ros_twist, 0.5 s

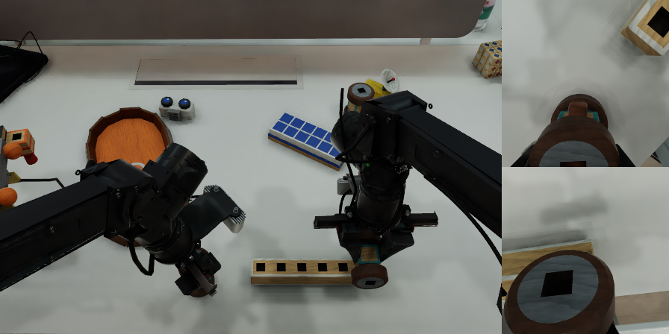R 304 -161 77, -27 -1 -96, -1 -100 2, 31. L 299 99 70, 14 -19 -97, -79 -61 1, 51. Camera -1 3 698, 61 1 -79, 0 -100 -2

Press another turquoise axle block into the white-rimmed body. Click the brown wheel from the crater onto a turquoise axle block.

right_twist: {linear: {x: 0.000, y: -0.001, z: -0.010}, angular: {x: 0.00, y: 0.00, z: 0.00}}
right_gripper: {position: 0.018}
left_twist: {linear: {x: 0.016, y: -0.017, z: 0.016}, angular: {x: -0.08, y: -0.08, z: -0.01}}
left_gripper: {position: 0.039}
